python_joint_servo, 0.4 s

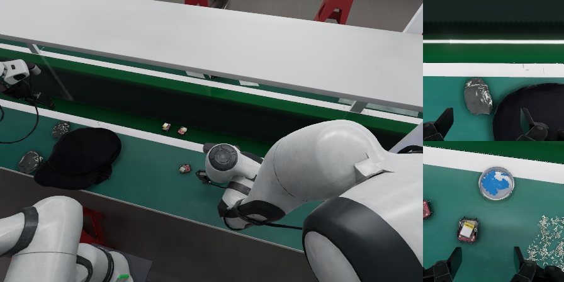R joints 33 13 4 -143 -43 170 68, 397 37 68, 29 9 -95, 18 -98 -4, 72. L joints -69 -52 105 -106 48 127 21, 473 787 192, 29 0 -96, 0 -100 0, 89. Camera 13 -42 869, 56 15 -81, 26 -97 0
right.servo_j([0.578, 0.230, 0.075, -2.502, -0.745, 2.970, 1.192])
right.gripper.move(0.072)
left.servo_j([-1.200, -0.902, 1.835, -1.843, 0.840, 2.215, 0.361])
left.gripper.move(0.089)

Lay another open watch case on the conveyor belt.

right.servo_j([0.678, 0.316, 0.041, -2.378, -0.796, 2.878, 1.349])
left.gripper.move(0.090)
